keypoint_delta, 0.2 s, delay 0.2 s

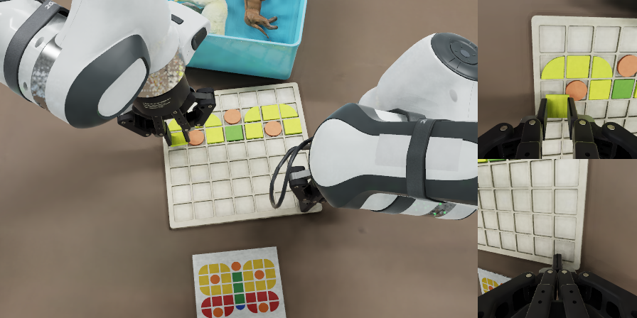R 94 841 364, -37 93 -4, 92 37 13, 0. L -88 825 463, 11 99 1, 98 -11 14, 24. Camera 860, 0 89 46, 100 0 0

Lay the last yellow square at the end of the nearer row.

R504509490501500499501500499 L499500501476504497523498503
